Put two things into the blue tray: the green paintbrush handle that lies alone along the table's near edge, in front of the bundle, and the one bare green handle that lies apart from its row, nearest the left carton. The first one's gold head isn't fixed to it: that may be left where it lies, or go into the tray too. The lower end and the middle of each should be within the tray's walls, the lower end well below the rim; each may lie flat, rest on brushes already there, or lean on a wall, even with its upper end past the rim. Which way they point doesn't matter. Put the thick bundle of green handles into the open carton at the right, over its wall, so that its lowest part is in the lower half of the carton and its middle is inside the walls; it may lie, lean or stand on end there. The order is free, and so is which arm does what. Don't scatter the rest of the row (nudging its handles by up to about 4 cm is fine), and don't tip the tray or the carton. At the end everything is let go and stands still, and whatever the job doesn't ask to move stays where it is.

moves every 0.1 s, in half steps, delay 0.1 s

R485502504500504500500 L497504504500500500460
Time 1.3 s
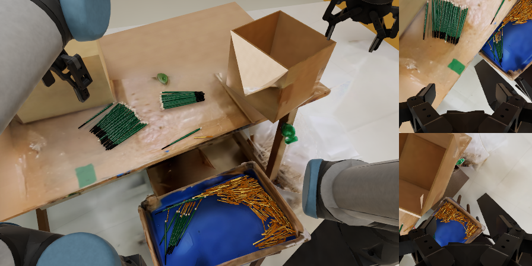C552 R587606393499600500589501454085 L437608357502600499588498452085

R472504508500506498500 L495510507500502500460
R439506516503516496500 L489520517500504500460
R409510522503522494500 L484530526
R369516532505532493500 L476544537500506500460
R338520539506540491500 L469554544500508502460
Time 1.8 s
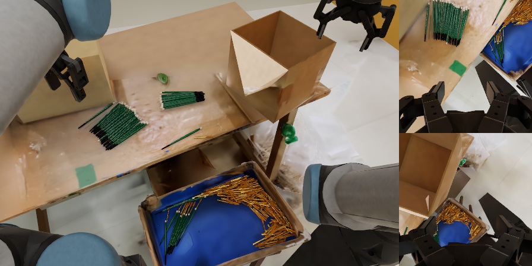C552 R581606395500600501586500449085 L436609359502600499587498451053

R315526545508546489500 L461568554500510502467
R300530547508550489500 L453578563500512502469
R294540548508550487500 L448586571500514502475
R290546547508552487500 L445592576500514502488
R290558547508552487500 L443596578500514502500
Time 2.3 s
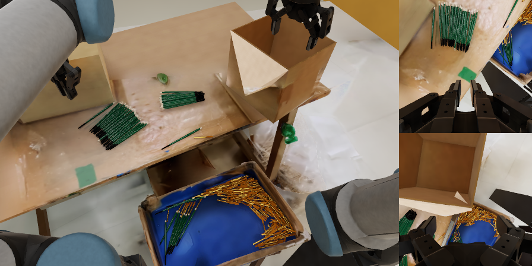C552 R554610402506600504572498431085 L430618368501600500585499447015

R292566548508552487500 L443598580500516502500
R296578546508552487500 L443600580500516502500
R300586545508552487500 L443600580500516502500
R305598544508552487500 L443602578498516500500
R309606542508552487500 L443602578500514500500
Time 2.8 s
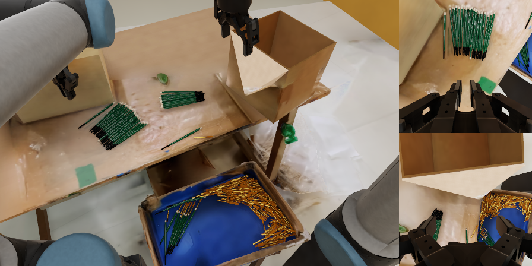C552 R523619410514599505550497414085 L422632381500600500580500440013

R315616541508552487500 L448606571500512500500
R319624540508552487500 L453608565500510500500
R330634538508550487500 L463606551500506500500
R338644537508550487500 L472602538
R374646530506536491500 L482590525
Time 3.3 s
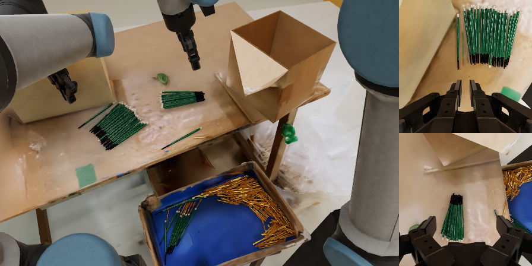C552 R498634416521598504528498404085 L415646391500600500576500436013

R405648523503524494500 L488582514
R443626515501514496500 L493566505
R472604510500508498500 L496552499
R487570504 L496536497
R496544501 L499524496
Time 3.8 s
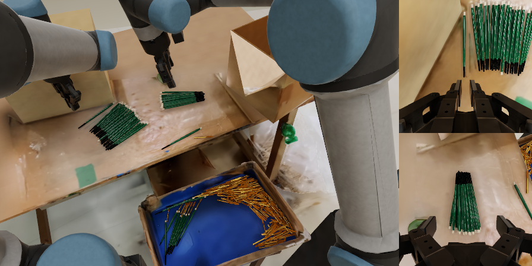C552 R482655420525597503512500401085 L413658395500600501576500435013

R500528498 L499516496
R503518496 L499510494
R503514494 L499508494
R503510494 L499506494
R503506496 L501506494
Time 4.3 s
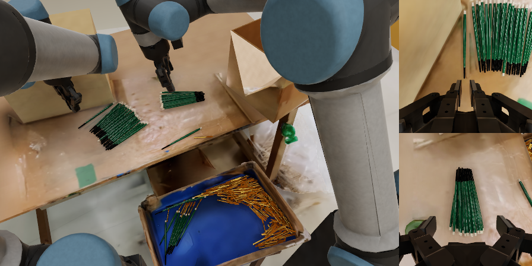C552 R482659421525597503511500401085 L413660395500600501576500435013

R502504498 L501504496
R500500498
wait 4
R502512500 L498508502
R506526501500498500500 L498516502
R512554500500496500500 L496534501
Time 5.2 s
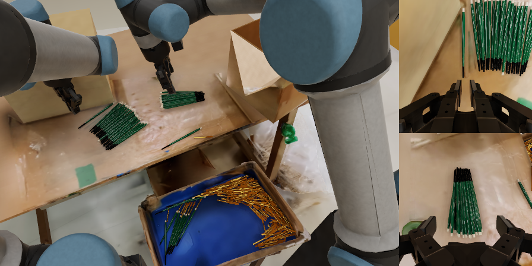C552 R482660420526597503511500401085 L413661394500600500576500435013

R516578501500494500500 L491550503
R520588501 L491566503500502500500
R522592502 L489576502
R520576501 L492576501
R516558503 L494574501
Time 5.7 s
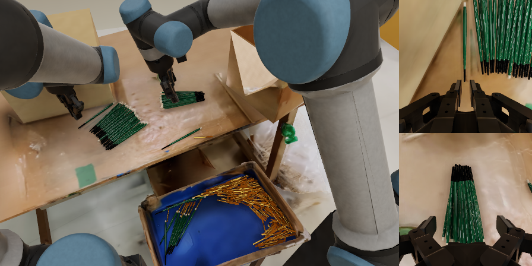C552 R484669420526597503514500401085 L412667394500600500576500435013

R514542502 L496562499
R510530504 L498548500
R508522503 L498534500
R508518503 L498524500
R506516503 L498516500
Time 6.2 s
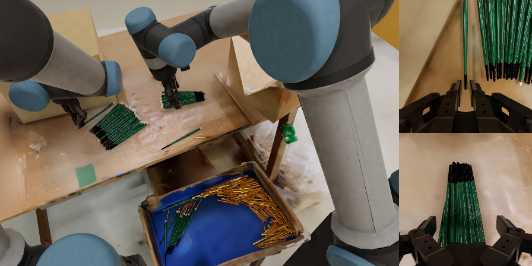C552 R486676420526597504514500401085 L411677394500600500575500434013

R506514503 L500512500
R506512503 L500508500
R504508503 L500504502
R504506503
R502504502
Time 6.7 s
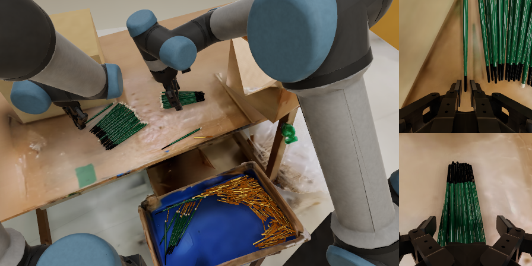C552 R486678420526597504514500401085 L411679394500600500575500434013

R502502502
R502502502
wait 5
R500500500500500500460 L500500500500500500487
R500500500500500500460 L500500500500500500487
R500500500500500500460 L500500498500500500487
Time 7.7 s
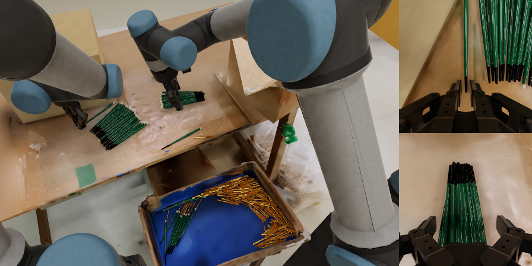C552 R486678420526597503514500401085 L411679394500600500575500434013

hold
R500500498500500500460 L500500498500500500495
R500500498500500500460
R500500498500500500460 L500496498
R500500500500500500460 L500492498
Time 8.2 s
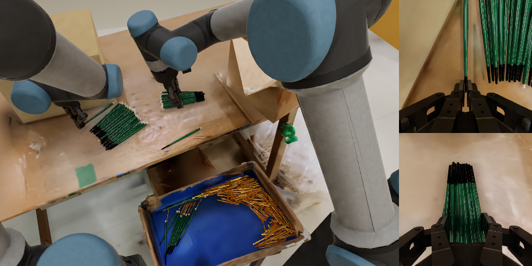C552 R487678420526597503514500401041 L411679394500600500575500434004

R500498500500500500464 L501482496
R500498498500500500464 L501472494
R500484500500500500464 L501462494
R500472500 L501452494
R500442502 L501452494
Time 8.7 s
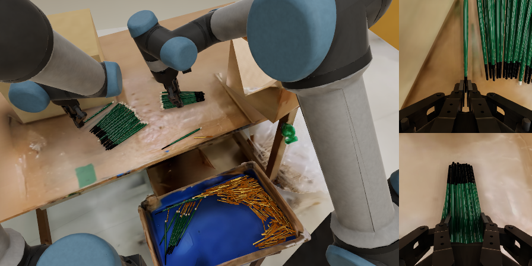C552 R487678420526597503514500401037 L411676394500600500575500434004

R498416502 L501452496
R497412504 L501460496
R497414506 L500466498
R497436506 L502476500
R497454506 L502484500
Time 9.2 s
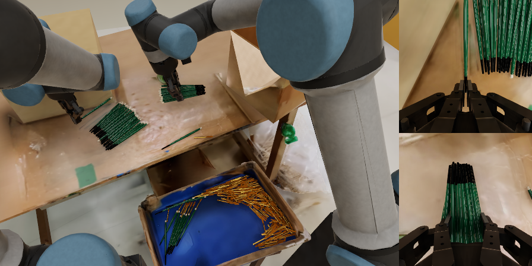C552 R487669419526596503514499401037 L411671393500600500575500434004

R497470506 L502488502
R497478506 L500492502
R495484505 L502494502
R495486505 L502494502
R497492504 L502494502
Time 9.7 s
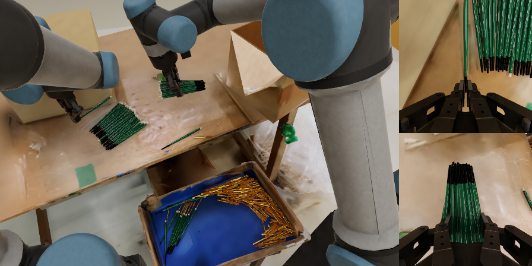C552 R487665420526597503514499401037 L411670393500600500575500434004

R498496502 L500496502
hold
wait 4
R498492498500502500490 L513502492498502500497
R496482497500506500490 L527502486498504500497
R490454496500512500490 L562502469496510499497
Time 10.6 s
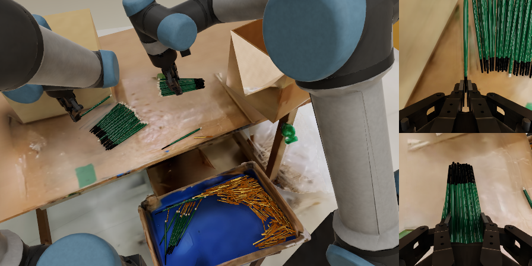C552 R486664420525597503514500401037 L412669393500600500575500434004

R485430495500516500490 L590502454496516499497
R477396494500524502490 L628502435494522497497
R471370493500530502490 L657502420492526497497
R467346491502536502490 L677502409493530495497
R465330490502540502490 L690504401493532495497
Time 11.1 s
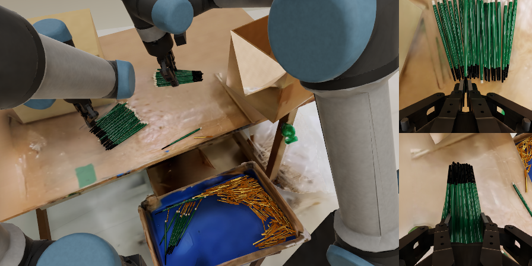C552 R485655420525597501506500400037 L424669387501600498570498429004

R477322492502542502490 L695504396491532494497
R491316494502542502490 L697504394490532496497
R528330500500542502490 L697508394490532496497
R560344506500542502490 L698514392490534496497
R603378514500542502490 L695532394490534496497
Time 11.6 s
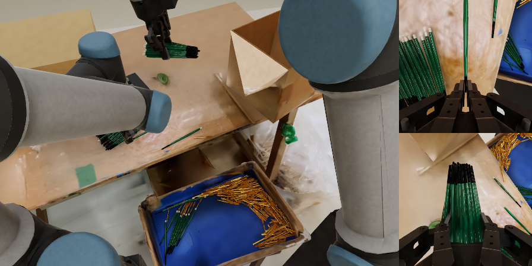C552 R482627420524597496483501401037 L456669372503600494556493418004

R634406522502542502490 L691550395491534494497
R658438527502544502490 L680578401491534494497
R672464528502544502490 L671602406491534494497
R680482529500544502490 L653632415490534496497
R684494529500544502490 L638654421490532496497
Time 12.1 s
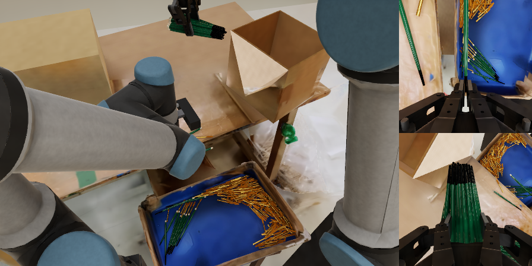C552 R499614423522597493464501407037 L482675359504599489542489410004

R684500529500544502490 L623672429490532496497
R686502530500544502490 L612682433490532496497
R686502530500544502490 L597686441492530497497
R686502530500544502490 L584688445492526497497
R680502529500544502490 L562668455496518499497
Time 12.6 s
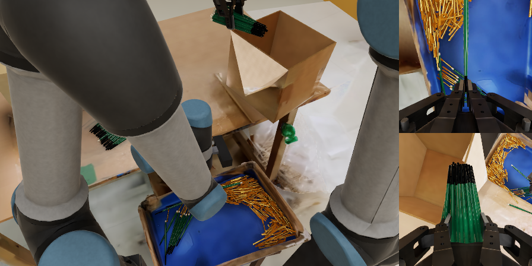C552 R529613428518598488442501419037 L504702348504599484524483404004

R676504528500542502490 L544650465496512499497
R656504523500538502490 L524624474498506500497
R639504520500534502490 L513604482
R607504515500526502490 L504586488
R581504511500520502490 L501574492
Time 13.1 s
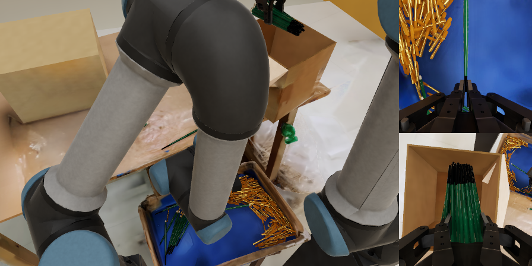C552 R554613433514598485426500432037 L511723344504598482518482403004

R554504507500512500490 L499552494
R532502503500508500490 L499534496
R516502499 L497520495
R509502497 L497512495
R505504497 L497508495
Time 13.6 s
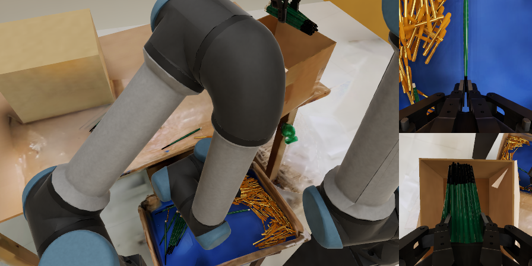C552 R562613434513598484422500437037 L511730343504598482518482403004

R503504496 L496506497
R502504498 L498504498
hold
hold
hold
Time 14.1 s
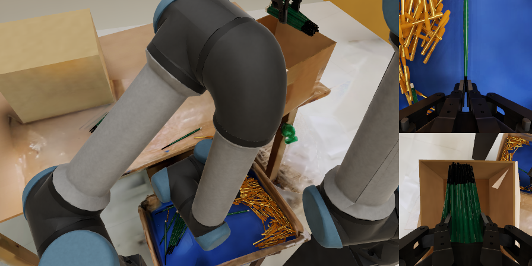C552 R563613434513598484422500438037 L511731343503598482518482403004

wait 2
R498510500 L500498500500500500540
R498518500 L500498500500500500540
R500542500 L500486500500500500540
R500562500 L500472502500500500540
R500594500 L499438508500500500540
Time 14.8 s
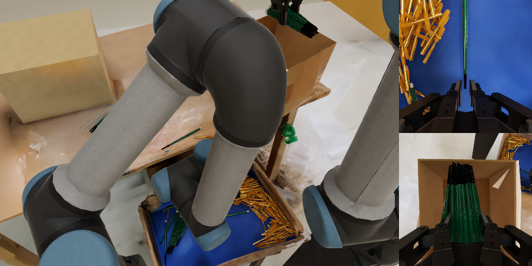C552 R563615434513598484422500438037 L511731343503598482518482403020

R500618500 L496408512500500500533
R500642500 L490370525502496500518
R500660500 L484342536504492501517
R500670500 L474322550508484503511
R500676500 L468312562512476504500
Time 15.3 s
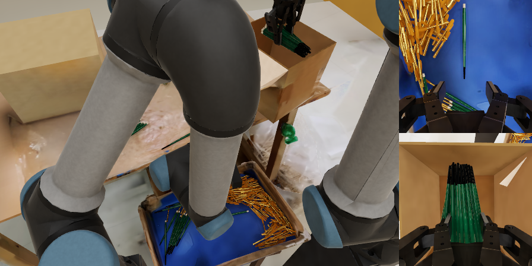C552 R563632434513598484422500438037 L511716345503598482519482404059

R500668498 L460308571513470506500
R500660498 L457306578515466506500
R500640498 L451312591515464506500
R500620498 L447318603515464506500
R500600498 L436340621515464505500
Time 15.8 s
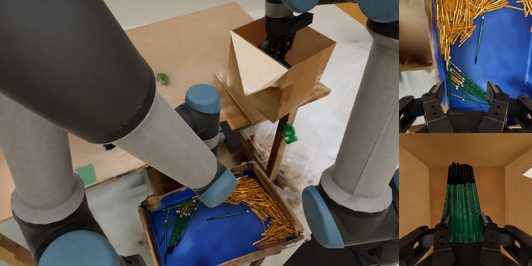C552 R563656434513598484422500438037 L506688356502599489534489407060

R500586498 L430358637515464505500
R500578498 L429394639515468505500
R500572498 L430424637514470504500
R500564498 L442452612512476504500
R500556498 L453472592510482504500
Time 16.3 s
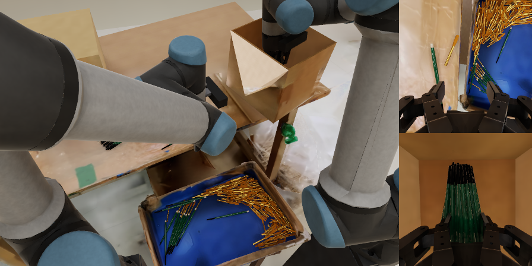C552 R563669434513598484422500438037 L496669375501600497550496413060

R500540498 L468486560506488503500
R500526498 L480494537504494503500
R500516498 L487498520
R500510498 L492500511
R500508498 L495500507
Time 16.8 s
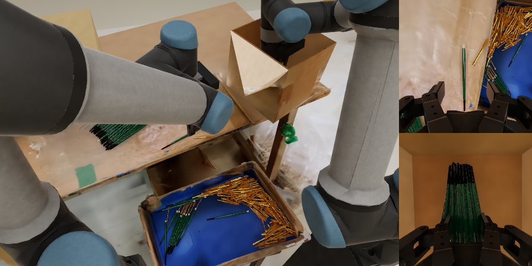C552 R563674434513598484422500438037 L492667384500600500555500417060

R500506498 L497502504
R500506500 L497502504
hold
hold
hold
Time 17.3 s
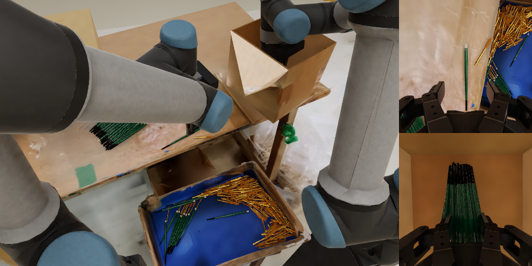C552 R563675434513598484422500438037 L491667385500600500555500417060

hold
hold
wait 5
R500498500500502500518 L500502498
R500498500500502500518 L500506498
R500484500500502500518 L500512498
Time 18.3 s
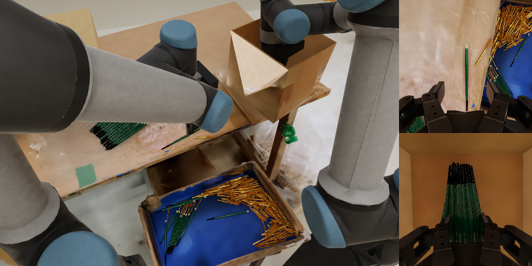C552 R563675434513598484422500438037 L491667385500600500555500417060

R500470500500502500518 L500520498
R498438500500500500513 L501528496
R498408500 L499534496
R498368500 L499540496
R498336498 L499544496
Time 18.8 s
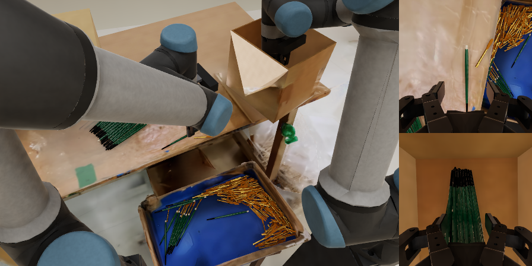C552 R563669434513598484421500438054 L491670385500600500555500417060

R498312498 L499542496
R498298498 L499540496
R499292496 L501534496
R499290496 L501530496
R499308496 L501524496
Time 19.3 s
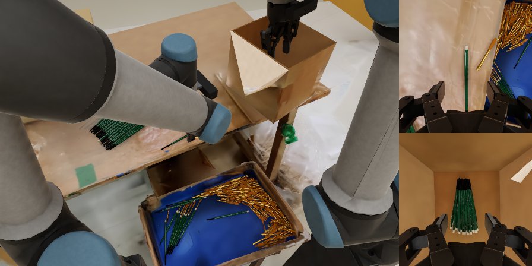C552 R563642435513598484421500438054 L491675385500600500555500417060

R499324496 L499520496
R499362496 L498518498
R499394496 L498514498
R499430496 L498512498
R498458498 L498508498
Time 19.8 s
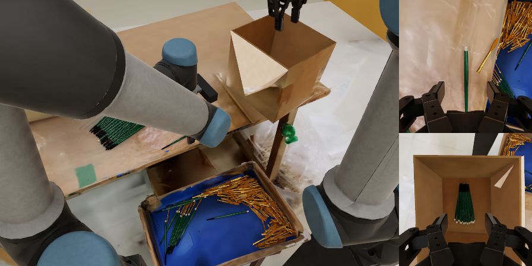C552 R563618434513598484421500438054 L491678385500600500555500417060

R498476498 L499506496
R498488498 L499504496
R498494498 L499504496
R498496498 L498502498
hold
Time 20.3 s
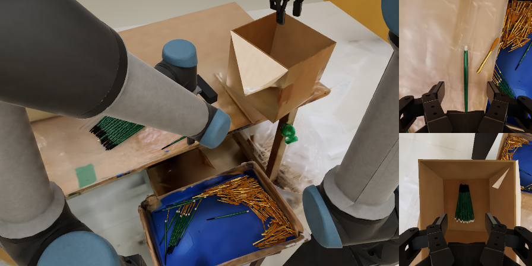C552 R563614434513598484421500438054 L491678385500600500555500417060

hold
hold
L500502500
L500504500
hold
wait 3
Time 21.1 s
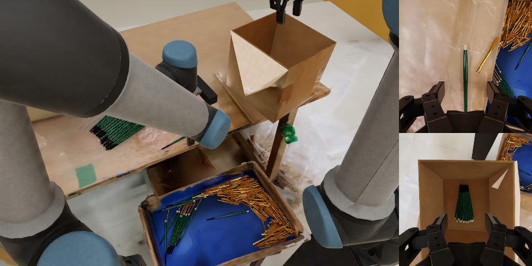C552 R562613434513598484421500438054 L491679384500600500555500417060

hold
L500498500500498500460
L500496500500498500460
L500496500500498500460
L500496500
L500496500500500500460
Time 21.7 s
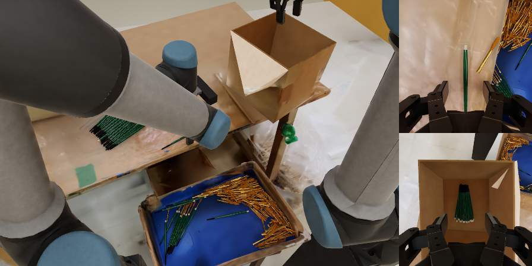C552 R562613434513598484421500438054 L491679384500600500556500417043

L500496500500500500465
L500496500500500500479
L502496500500500500480
L502496500500500498487
L502496500500500498495
